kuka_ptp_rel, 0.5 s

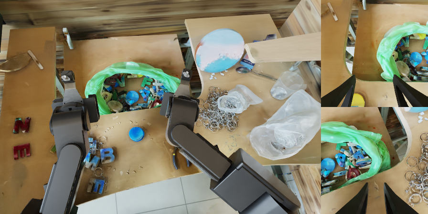R joints -47 12 54 -76 -30 -61 72, 579 -128 116, 53 -14 -84, -27 -96 -1, 25. L joints 32 -5 -19 86 3 24 -74, 579 162 151, 68 7 -73, 10 -99 0, 60. Camera 272 20 750, 42 -13 -90, -10 -99 10

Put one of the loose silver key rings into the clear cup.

R: PTP_REL {A1 -2.03, A2 -0.04, A3 -3.82, A4 8.97, A5 -2.85, A6 0.27, A7 -2.99}
R: GRIP(14.6)
L: GRIP(60.0)
